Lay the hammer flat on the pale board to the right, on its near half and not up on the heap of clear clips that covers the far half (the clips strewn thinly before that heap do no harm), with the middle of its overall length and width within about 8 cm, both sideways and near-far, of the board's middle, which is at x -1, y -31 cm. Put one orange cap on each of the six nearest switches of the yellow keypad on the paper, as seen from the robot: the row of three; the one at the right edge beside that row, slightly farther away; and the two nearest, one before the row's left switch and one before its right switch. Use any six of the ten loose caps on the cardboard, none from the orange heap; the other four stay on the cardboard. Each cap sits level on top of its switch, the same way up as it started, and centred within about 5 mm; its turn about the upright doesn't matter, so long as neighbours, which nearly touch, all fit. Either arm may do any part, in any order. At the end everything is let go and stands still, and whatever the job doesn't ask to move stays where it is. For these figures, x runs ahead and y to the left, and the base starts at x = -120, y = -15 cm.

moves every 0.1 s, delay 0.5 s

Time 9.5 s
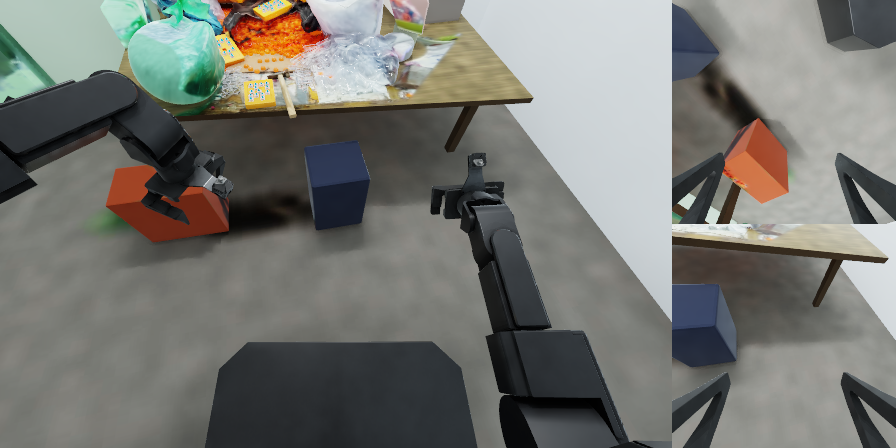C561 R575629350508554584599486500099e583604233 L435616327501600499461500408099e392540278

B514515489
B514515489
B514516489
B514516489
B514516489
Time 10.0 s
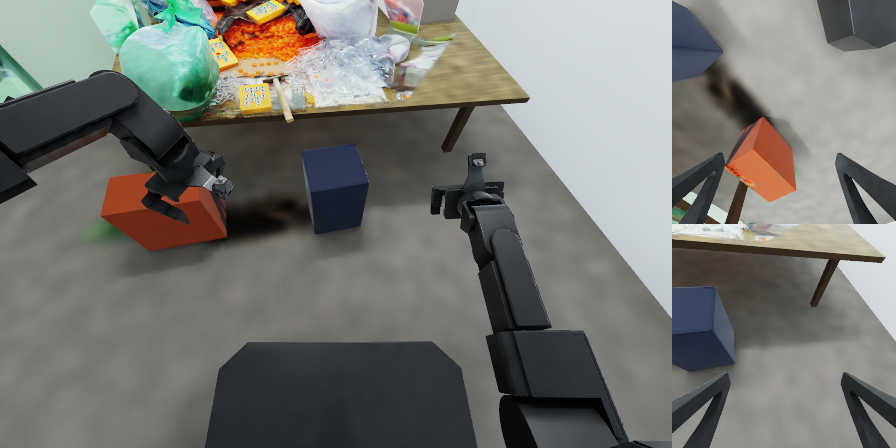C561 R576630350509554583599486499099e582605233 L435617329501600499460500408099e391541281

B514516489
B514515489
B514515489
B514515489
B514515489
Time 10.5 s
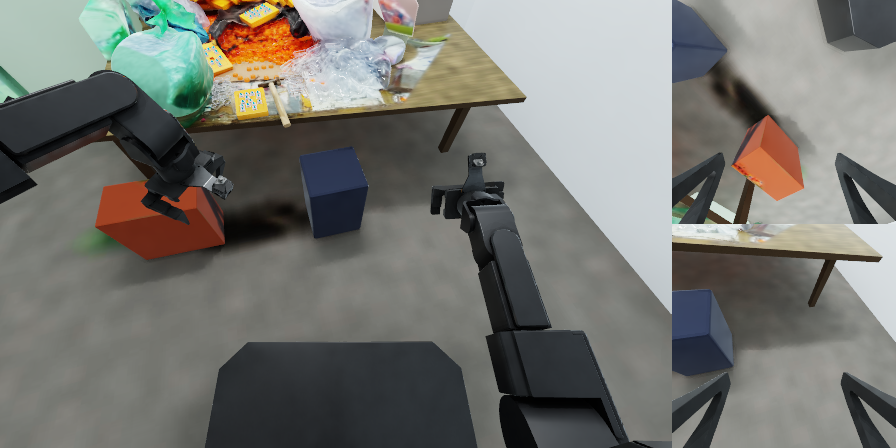C560 R574631350510554583599486498099e579606233 L433618331501600499459500409099e388542284

B514515489
B514515489
B514515490
B514516490
B514516489
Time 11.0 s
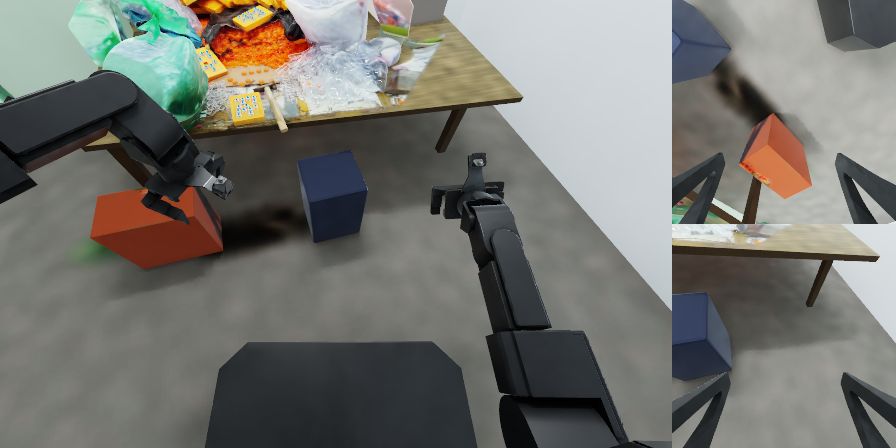C561 R575635350509554583599486499099e581610232 L434623329501600499460500408099e390546281

B514516489
B514516489
B514515489
B514515489
B514515489
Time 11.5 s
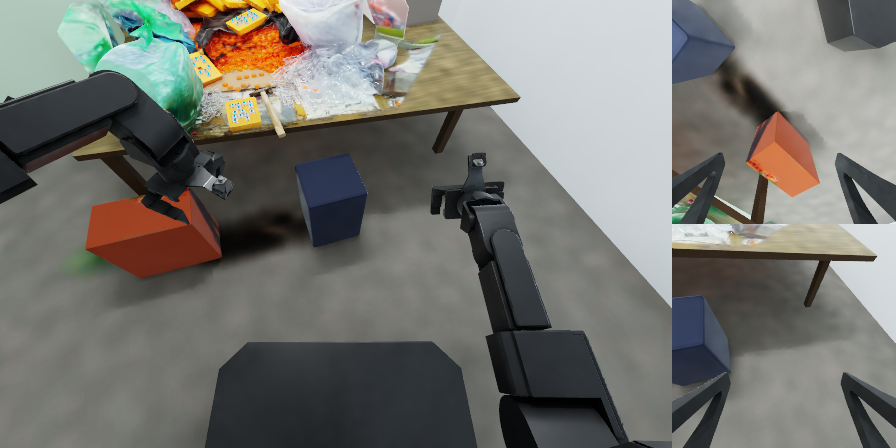C560 R575631348509554583599486498099e580606231 L434618328501600499459500409099e390542281

B514515489
B514515489
B514516489
B514516489
B514516489
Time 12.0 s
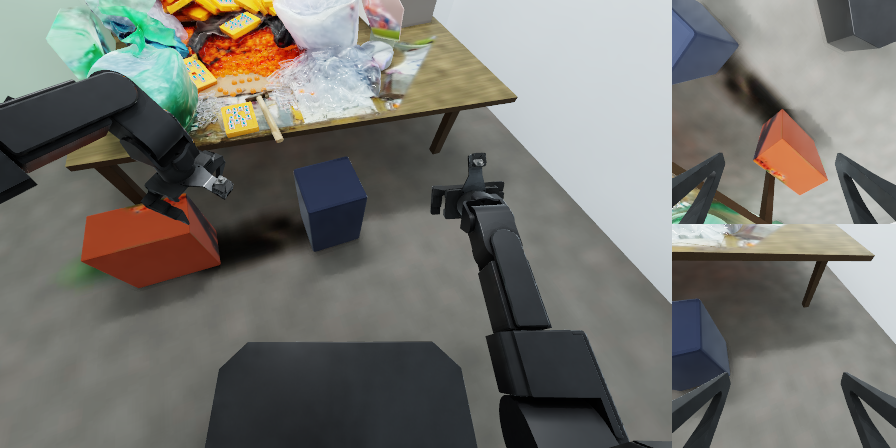C560 R575631354507554584599486501099e583606236 L434619330501600499462500408099e391542281

B514516489
B514515489
B514515489
B514515489
B514515490
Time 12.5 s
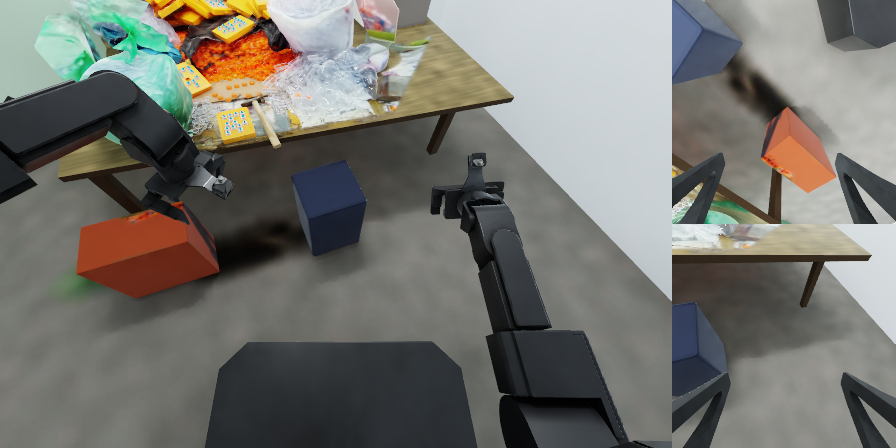C560 R574629352508554583599486500099e582605234 L434617329501600499461500408099e390540281

B514515490
B514515489
B514515489
B514516489
B514516489
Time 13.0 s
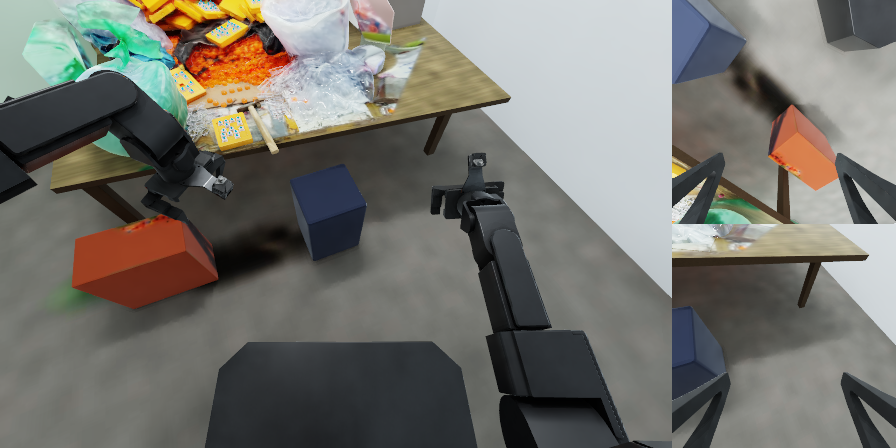C561 R577628349508554584599486500099e585604232 L437616326501600499461500408099e393539278

B514516489
B514516489
B514515489
B514515489
B514515489
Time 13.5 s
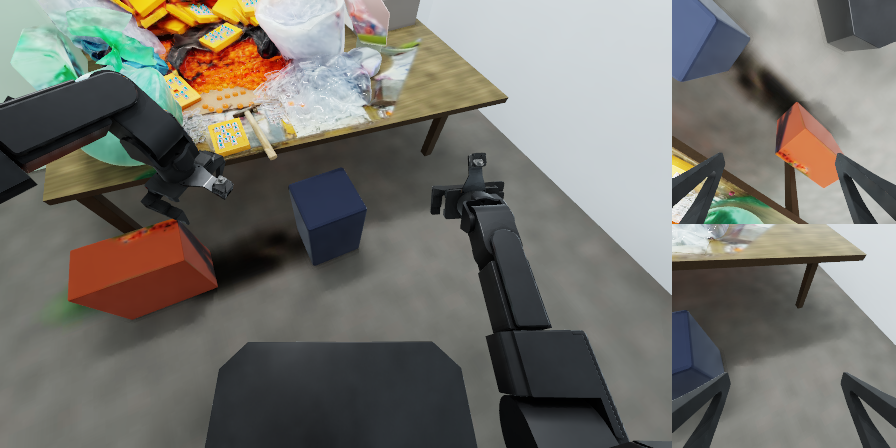C560 R575630350509554583599486499099e581606233 L435618329501600499460500408099e391541282

B514515489
B514515489
B514515489
B514516489
B513516489
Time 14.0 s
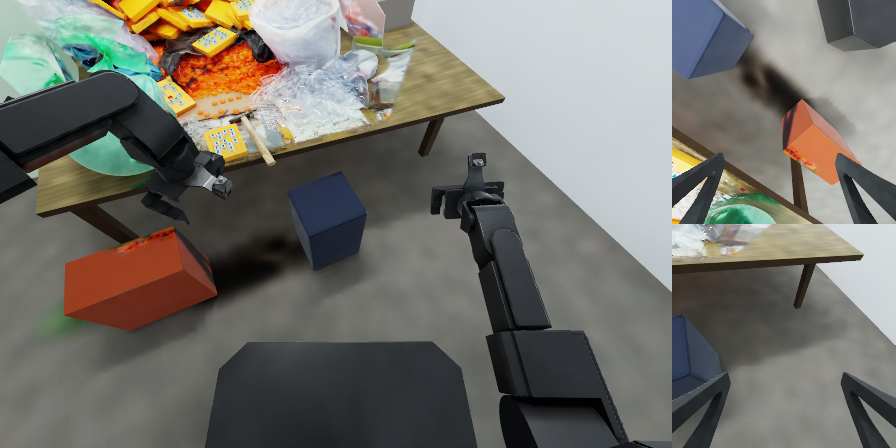C561 R574629350509554583599486499099e580605233 L433617329501600499460500408099e389540282

B513516489
B513515489
B514515490
B514515490
B514515489
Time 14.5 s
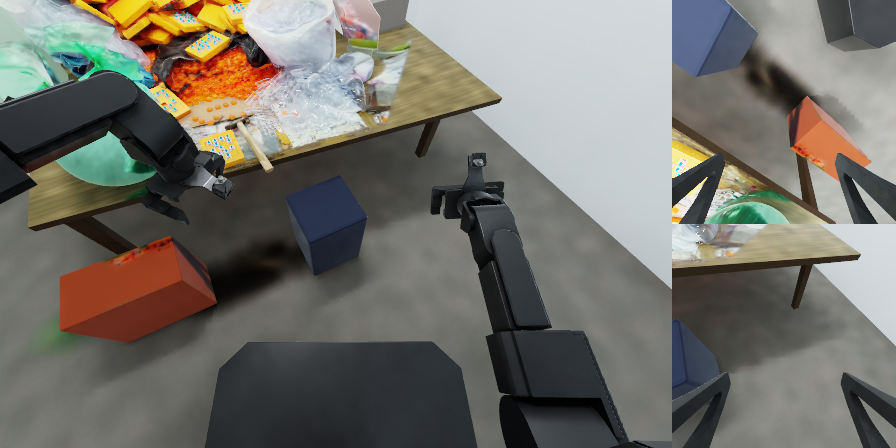C560 R577625350508554583599486500099e584600232 L437613328501600499461500408099e393536280

B514516489
B514516489
B514516489
B514515489
B514515489
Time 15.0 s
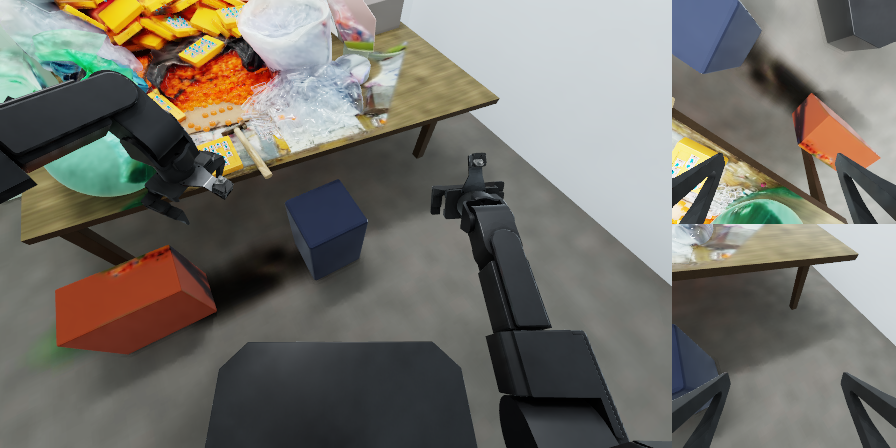C561 R573630349508554583599486500099e580605231 L433617326501600499461500408099e389541278

B513515489
B513515489
B513515489
B514516489
B514516489
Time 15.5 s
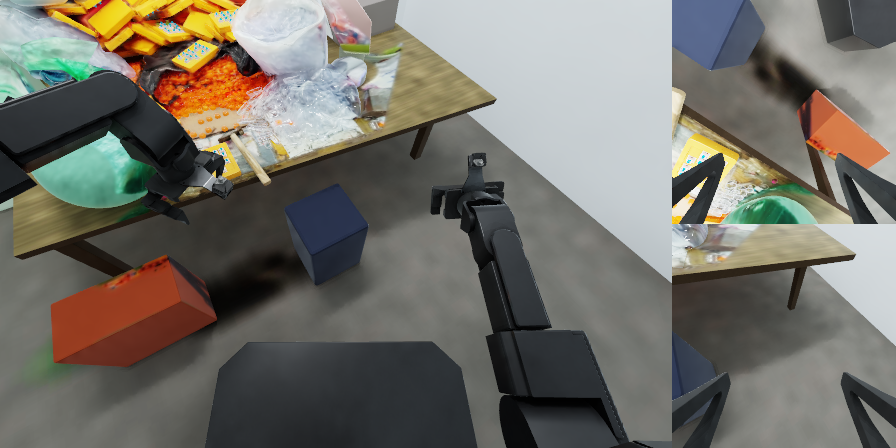C560 R575629351508554583599486499099e582604234 L434616329501600499461500408099e391540281

B514516489
B514516489
B514515489
B514515489
B513515489
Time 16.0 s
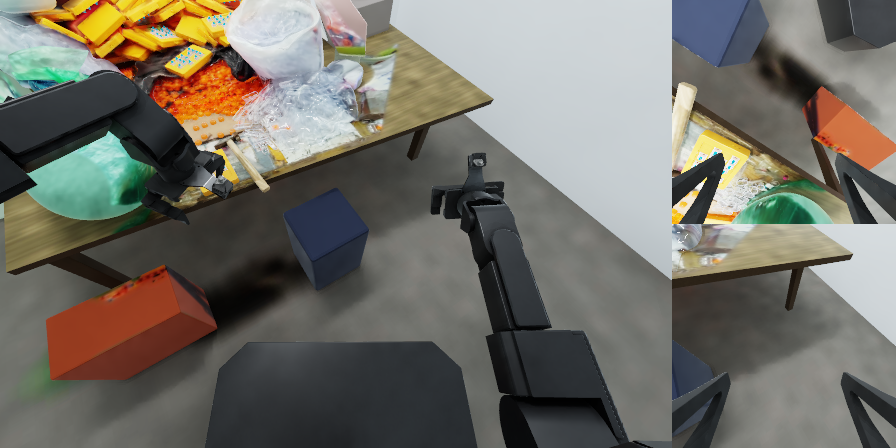C561 R576631350509554583599486498099e581606233 L435618330501600499460500409099e391542283

B513515489
B513515490
B513515489
B514515489
B514516489
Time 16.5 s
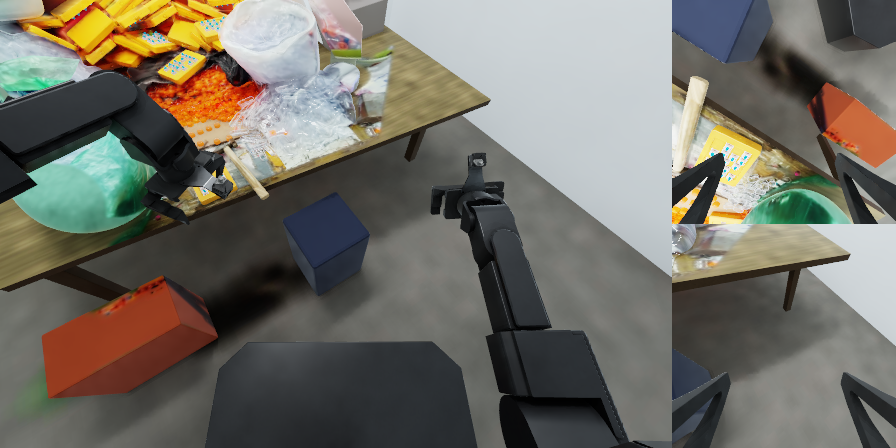C560 R575628352509554583599486498099e580604234 L434616332501600499460500409099e390539284

B514516489
B514516489
B514516489
B513515489
B513515489
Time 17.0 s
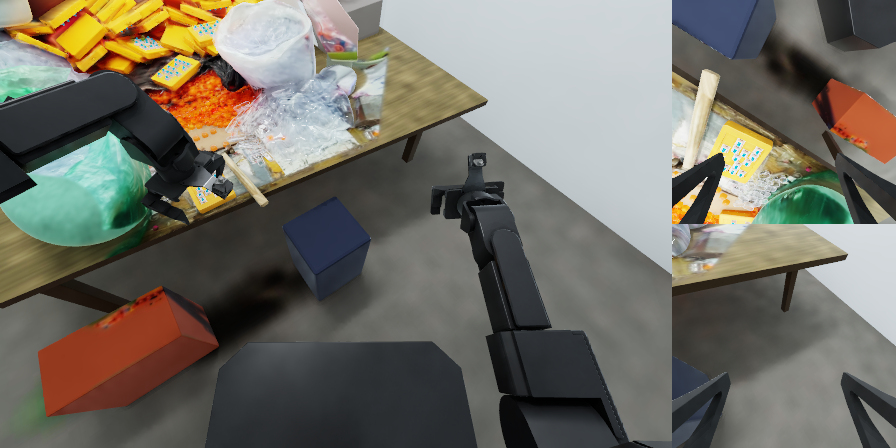C560 R575630350508554583599486499099e582605233 L435617328501600499460500408099e391541280

B513515489
B513515489
B514515489
B514515489
B514515489
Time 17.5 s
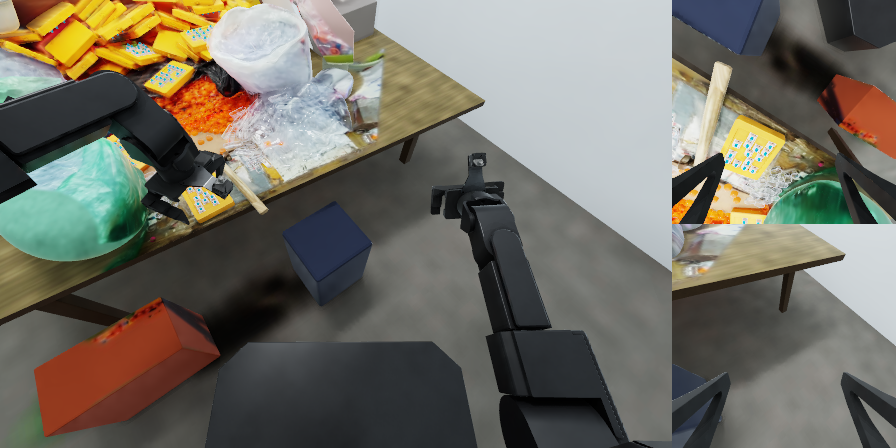C560 R576627350509554583599486498099e581603232 L435615330501600499459500409099e391538282

B514516489
B513516489
B513516490
B513516490
B513515489
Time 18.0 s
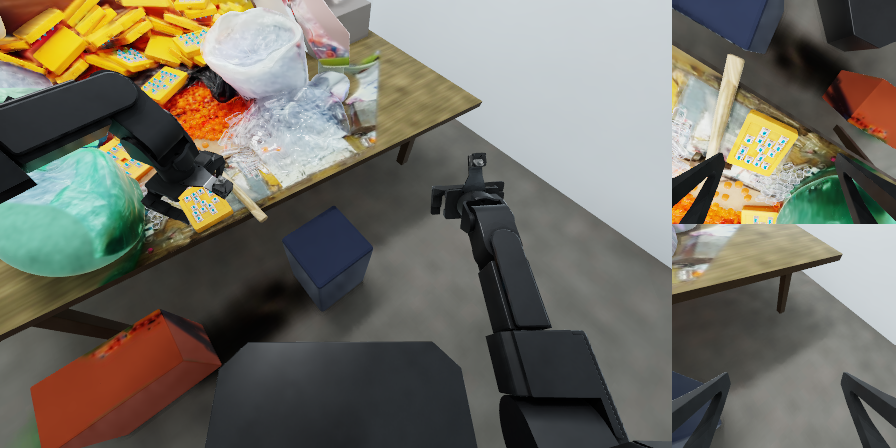C561 R572627349508554583599486499099e579602232 L431614328501600499461500408099e388537280

B514515489
B514515489
B514515489
B514515489
B513515489
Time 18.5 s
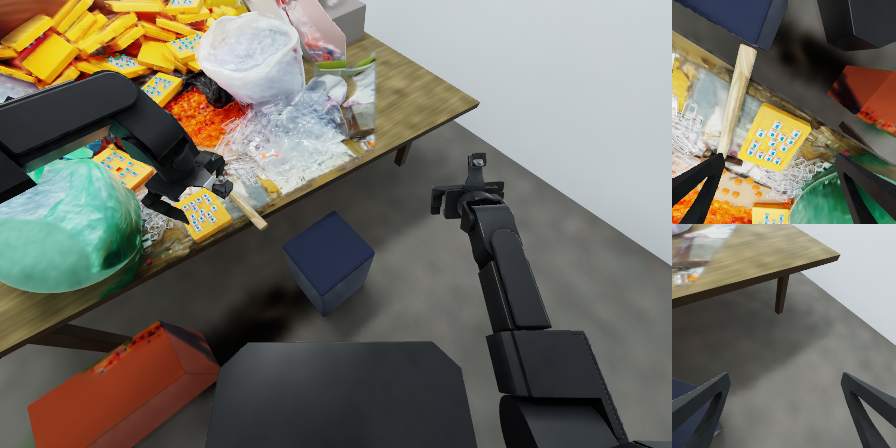C561 R576628353509554583599486499099e582604235 L435616332501600499460500408099e391539284

B513516489
B513516489
B513516489
B513515489
B514515489
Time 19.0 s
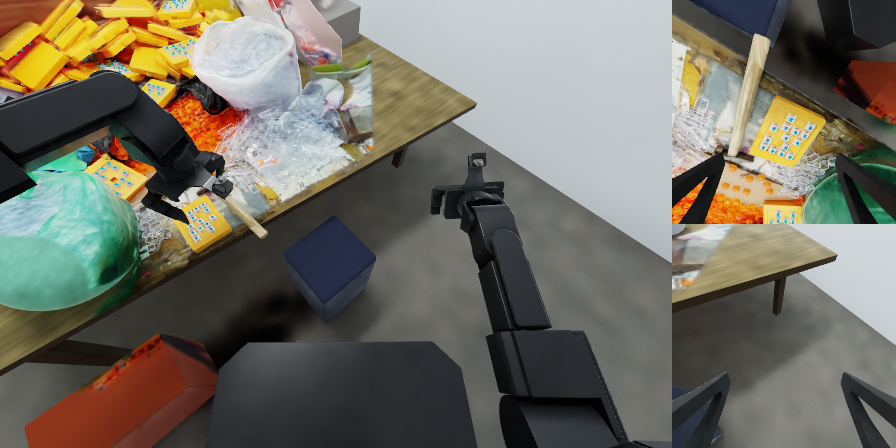C561 R575628353509554583599486499099e581603236 L435616332501600499460500408099e391539284

B514515489
B514515489
B513515489
B513516489
B513515490
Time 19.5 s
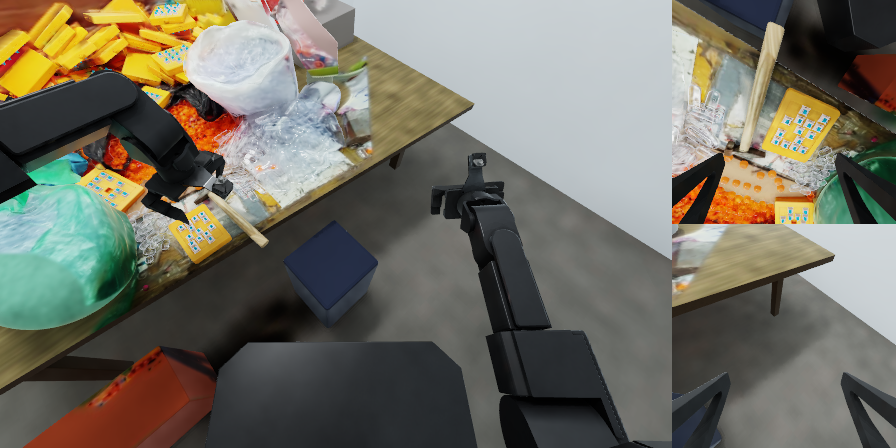C561 R575629348510554583599486498099e580605230 L434617329501600499459500409099e389540282

B510512493
B506508496
B503505498
hold
hold
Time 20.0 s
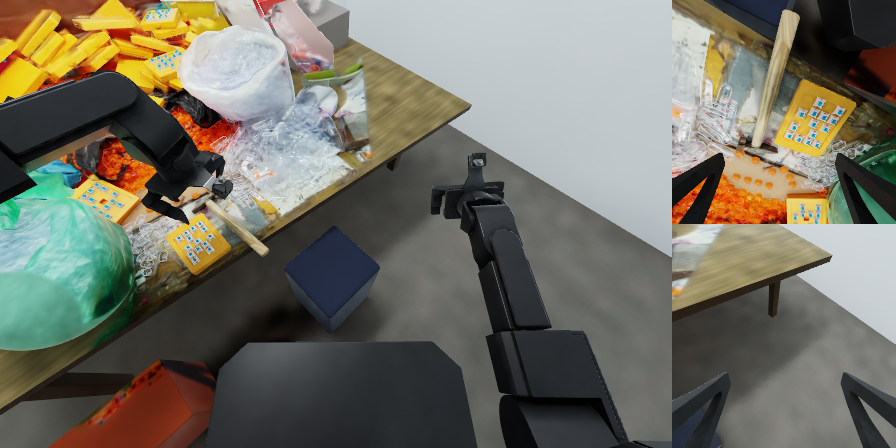C560 R577629351509554583599486499099e584605233 L437617329501600499460500408099e393540281

hold
hold
L501505502500503500487
L502510504500506500487
L507518505500511499466
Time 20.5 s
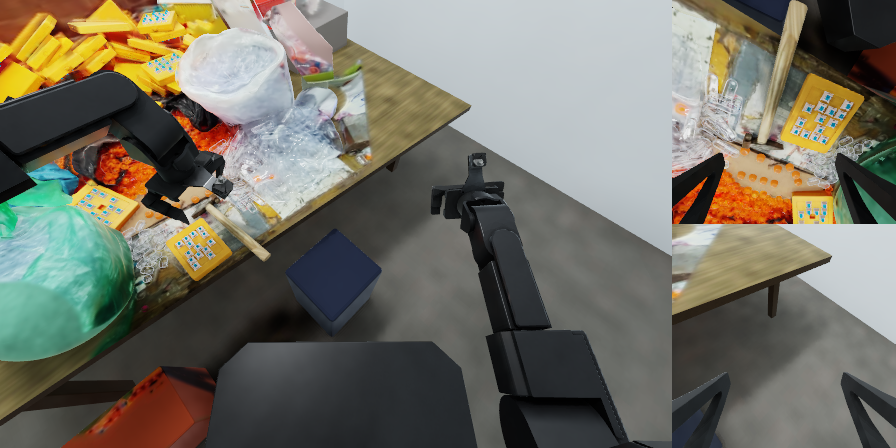C560 R575633350508554583599486499099e582609232 L435621328501600499461500408099e391544280

L512524508500515498474e516493519
L514526500497513498462e516489520
L501522501499511504479
L503516504500506500490
L501515502499505501500
L501512501499504501500
L502509502
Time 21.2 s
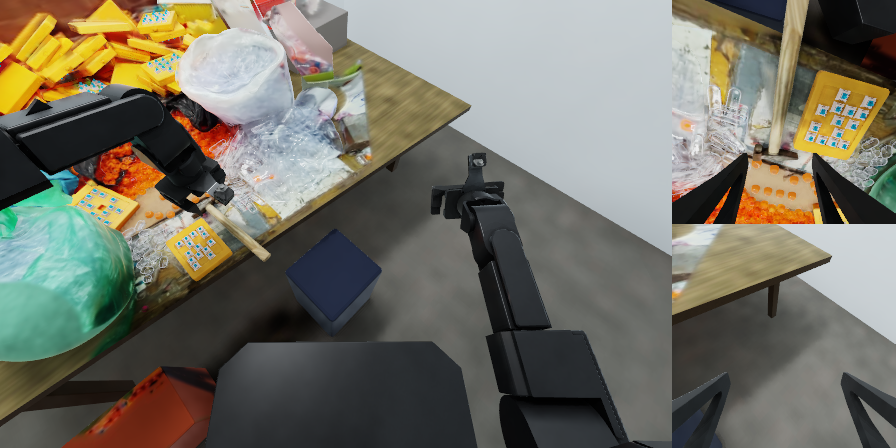C560 R575633349508554583599486499099e582609232 L435628330502600500446501416052e394544283

L500508502
L500509501
L501511499499501501500
L502512498
L502510497
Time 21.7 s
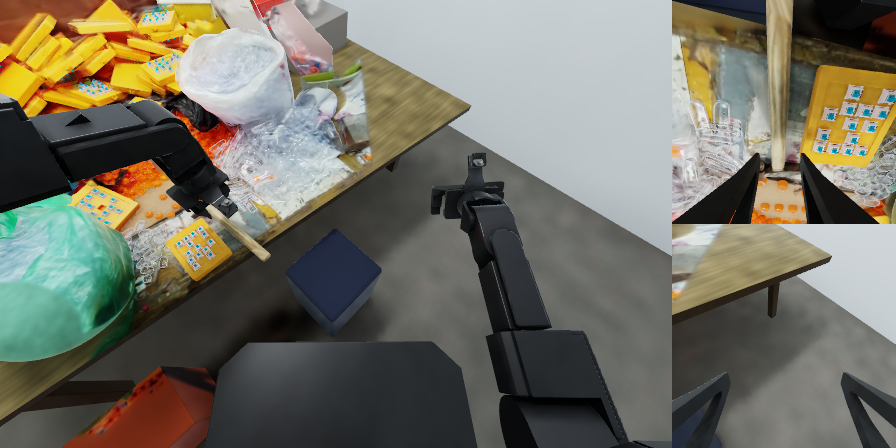C560 R575633349508554583599486499099e582609232 L436635331501600499438500422036e398543288

L501507498
L500506497
L500506496
L501505496
L501505496
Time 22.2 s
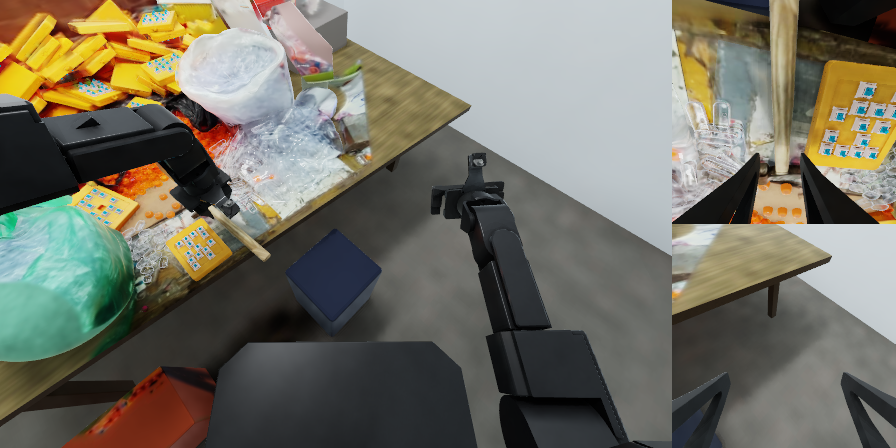C560 R575633349508554583599486499099e582609232 L436637333501600500437501422036e400544289

L501505497
L501505497
L500504497
L500502498
hold
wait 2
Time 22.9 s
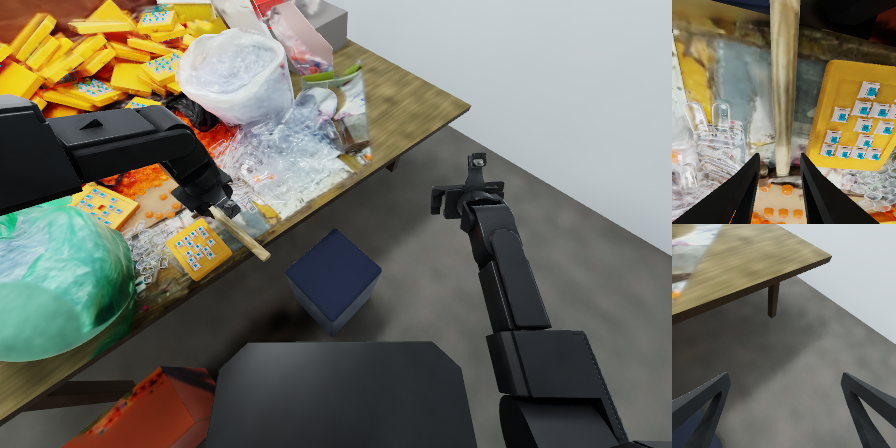C560 R575633349508554583599486499099e582609232 L436638333500600500437500422036e400544289

L501505499499500498500
L502510499498500497500
L499515499498500498500
L499515499498500499500
L498510499
L498508500499500499500
L499508501
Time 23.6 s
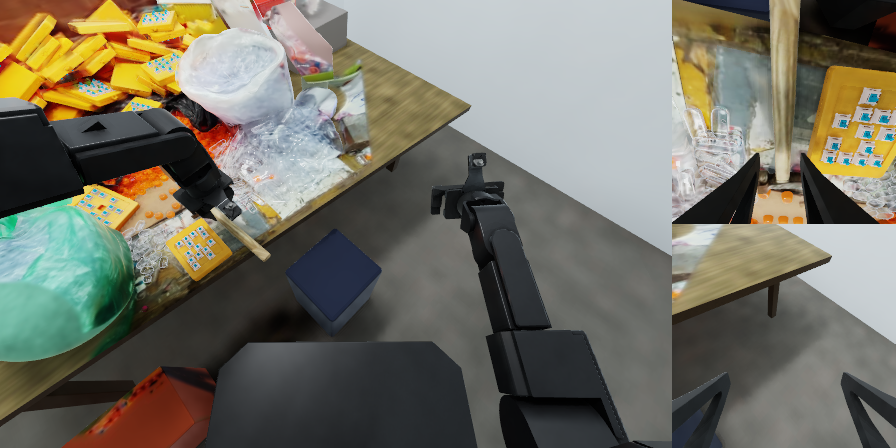C560 R575633349508554583599486499099e582609232 L437640332503600499437501422036e401545290

L498509500
L500507499
L500507499
L499507500
L499507499
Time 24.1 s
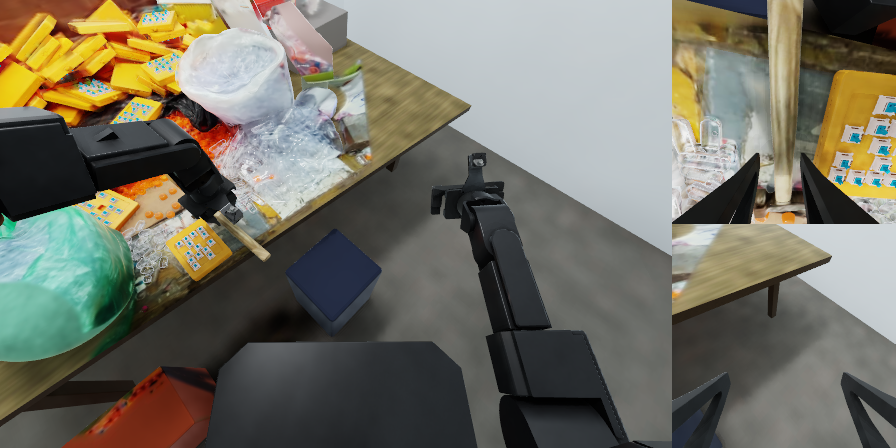C560 R575633349508554583599486499099e582609232 L437645332506600496437501422036e403546291

L499504500
hold
hold
hold
hold
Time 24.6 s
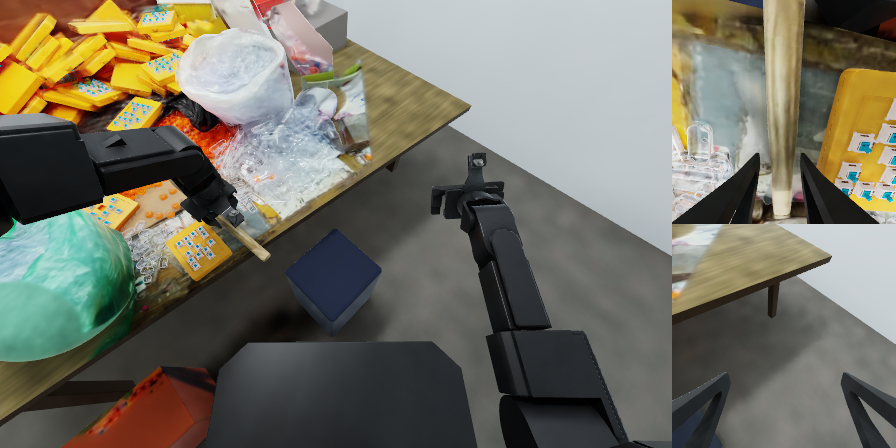C560 R575633349508554583599486499099e582609232 L437648332506600496437500422036e404548291

L500500500500501500464
L500500500500501500464
L500499500500500500478
L500499501500500500480
L501499500500500500480
L501499501500500500480
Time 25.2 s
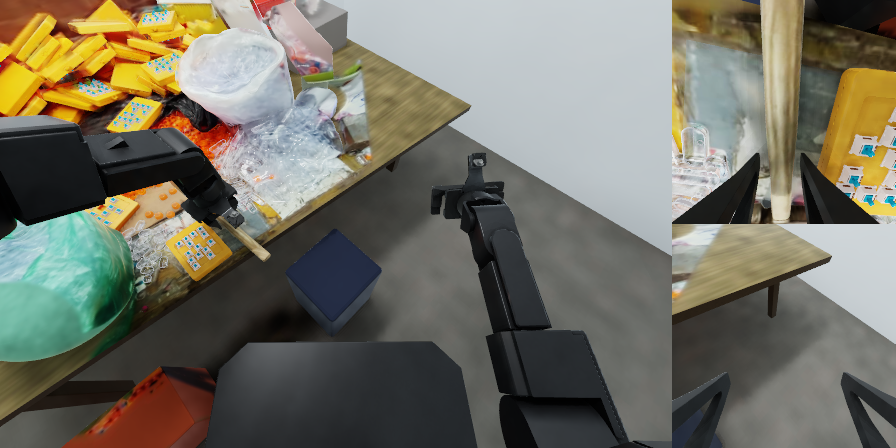C560 R575633349508554583599486499099e582609232 L437649332506600496437500422029e405549291

L501497501
L501495501
L501492501
L500489501
L502478502
L503466505
L508463513503493498490
L516466520503486498490
L525479522503484497490
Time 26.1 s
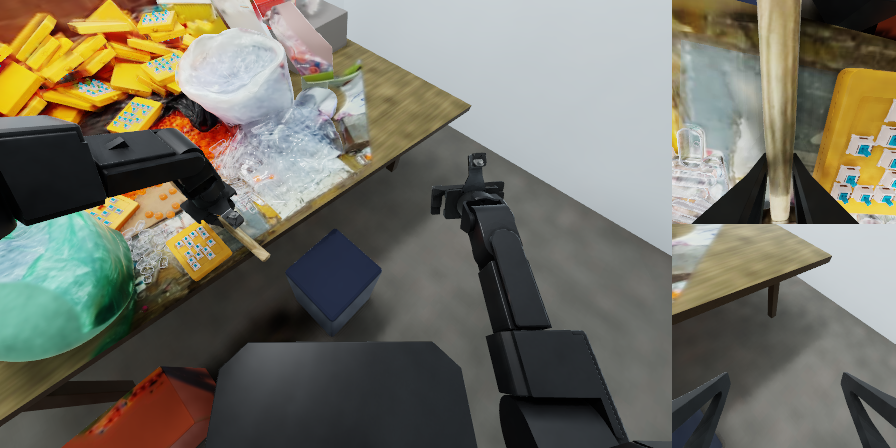C560 R575633349508554583599486499099e582609232 L436649331505600495437499423021e404548291

L529492521502482497490
L529501516500480498490
L525503515500480498490
L523500517501480498490e515510506
L521499517500479498490e514505507
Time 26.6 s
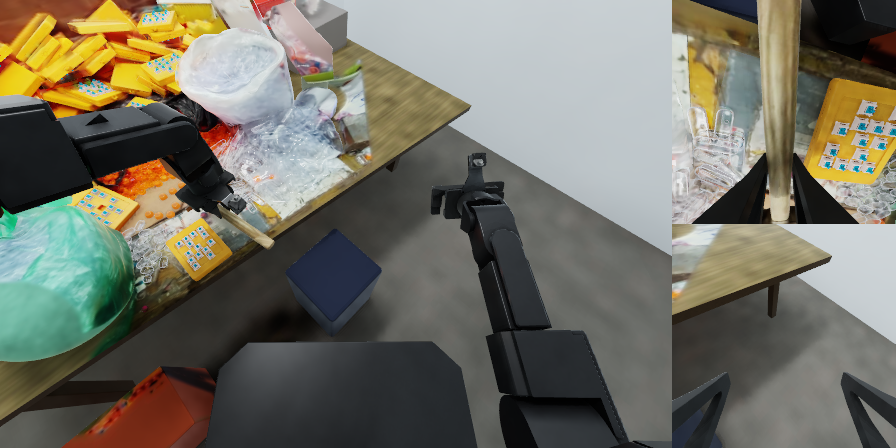C560 R575633349508554583599486499099e582609232 L439637334504600495446498416021e403546290

L517500516500482502490
L521498519500480499490
L525498517501481498490
L525502514500481499490
L525502512499482498490
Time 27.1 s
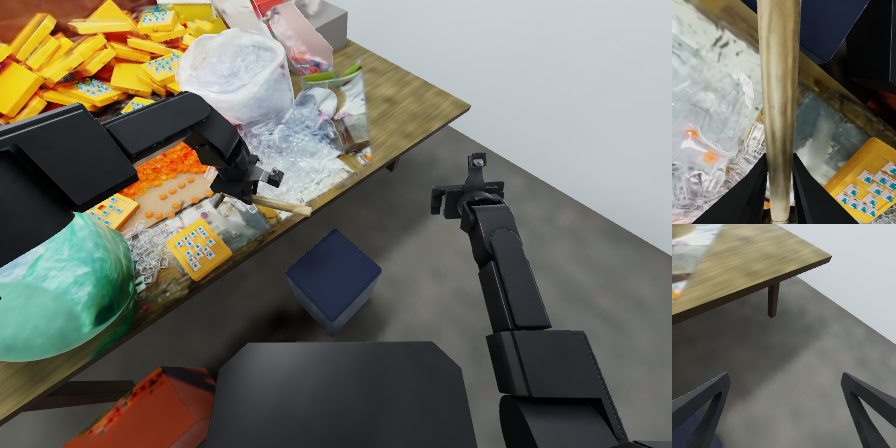C560 R575633349508554583599486499099e582609232 L454637341508600498478500403021e410555292

L526500514500481498490
L526498516500481498490
L527499514500482497490
L526499514500481498490
L527499513500481498490
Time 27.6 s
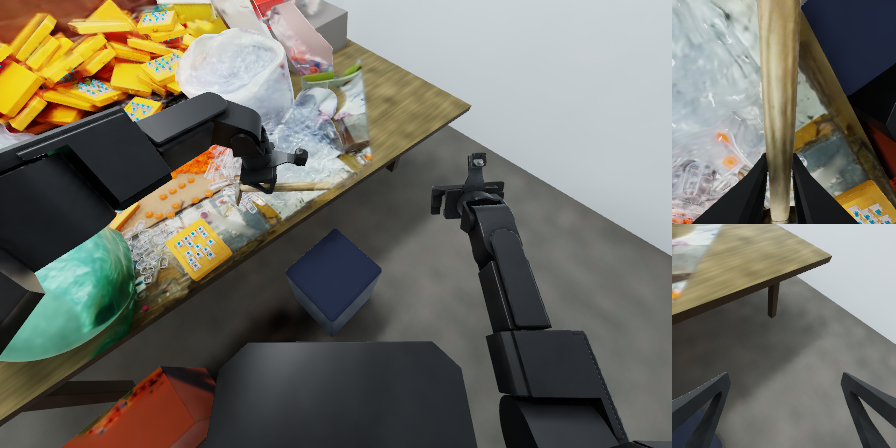C560 R575633349508554583599486499099e582609232 L464637349506600501511500401021e418559295

L527502514500482497490
L526504513499483497490
L515504507499489498490
L506509503499495499490
L500513503500497499490
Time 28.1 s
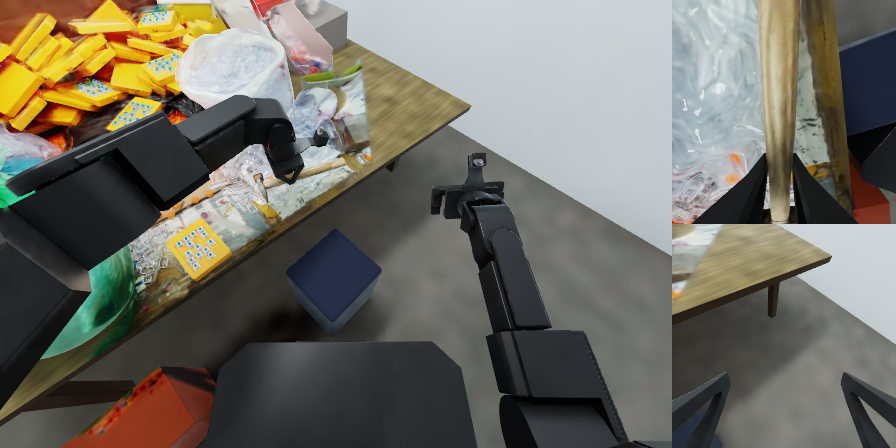C560 R575633349508554583599486499099e582609232 L476637357505600504544502410021e428564297

L498516502499496500490
L501513500
L503511500
L501508500
L499508499
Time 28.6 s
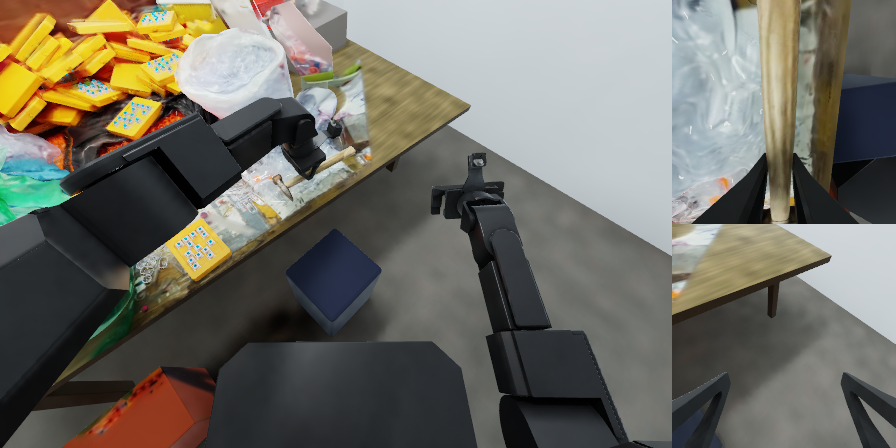C560 R575633349508554583599486499099e582609232 L485639361506600505560501420021e438566299

L499507500
L500508499
L500508499
L501505499
L500502499
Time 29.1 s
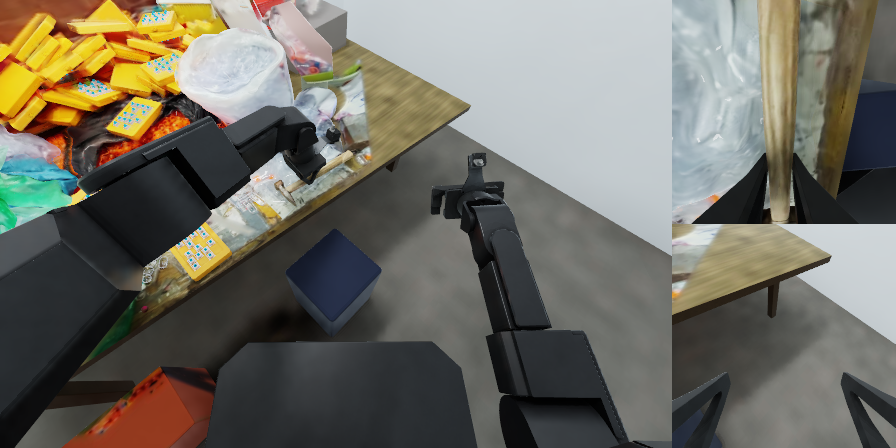C560 R575633349508554583599486499099e582609232 L485644362506600505563500422021e441566300

hold
hold
L500501500500499500514
L501501500500499499513
L501501499500500499512
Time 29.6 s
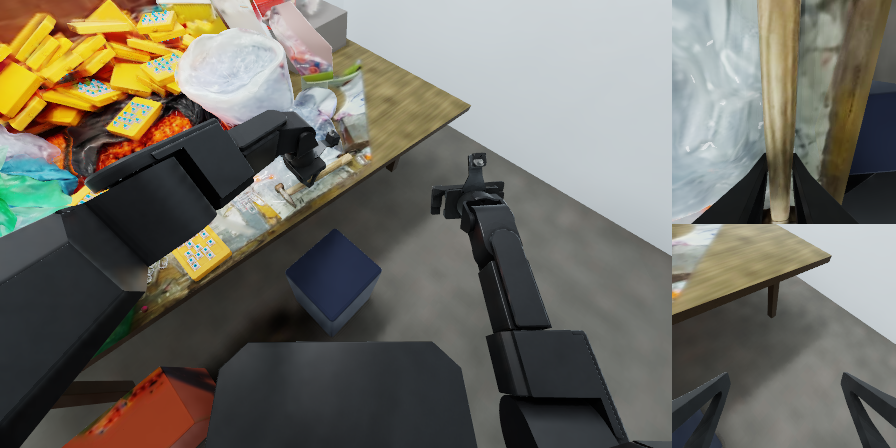C560 R575633349508554583599486499099e582609232 L485647362506600505563500422021e443567300

hold
hold
hold
hold
L500498500
L499494501
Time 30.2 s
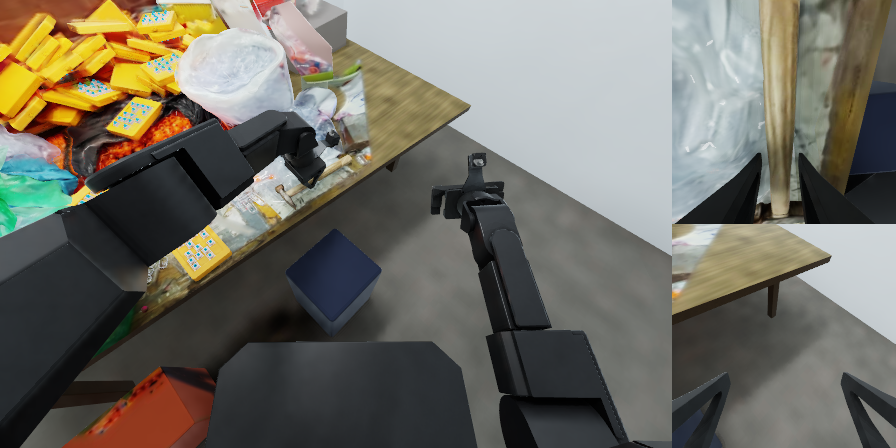C560 R575633349508554583599486499099e582609232 L485647362506600505563500423033e443567300

L500490501
L501487501
L497480502
L495474501
L483476500
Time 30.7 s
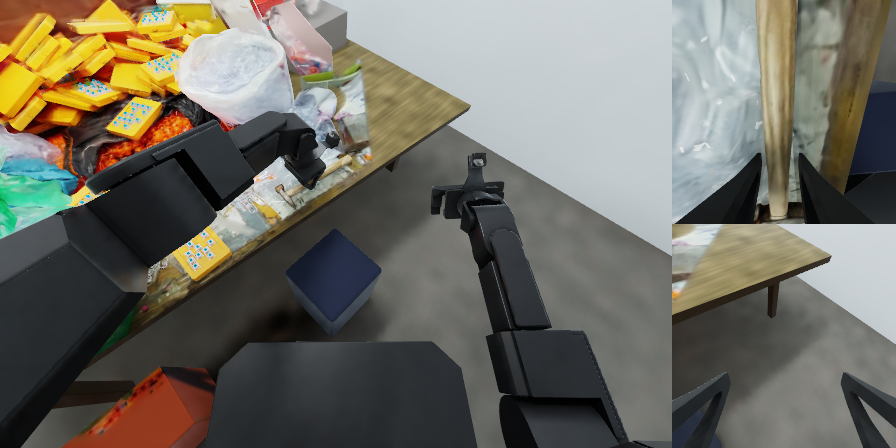C560 R575633349508554583599486499099e582609232 L485647361506600504563500422033e443567300

L472480497501500499500
L466488496
L464494495
L466496494500499500500
L463498493
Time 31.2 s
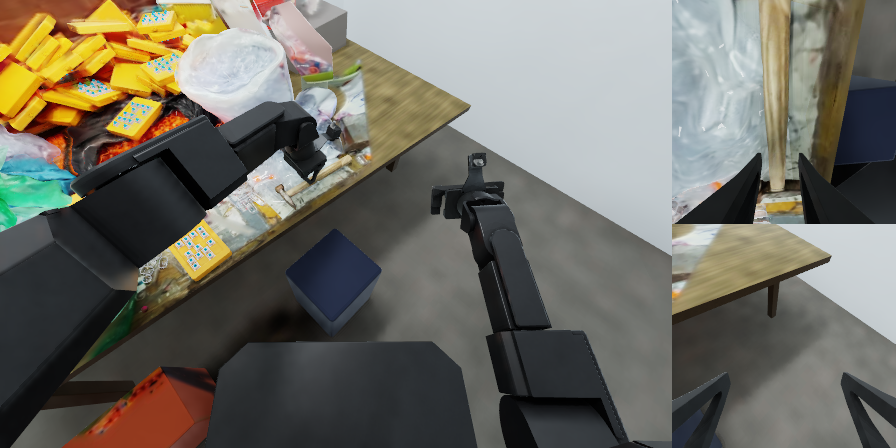C560 R575633349508554583599486499099e582609232 L485640361505600504563500422033e438567299

L460499493500499501500e470489492
L459498493e470487492
L457497494500501504500
L461493497
L463494497500499501500
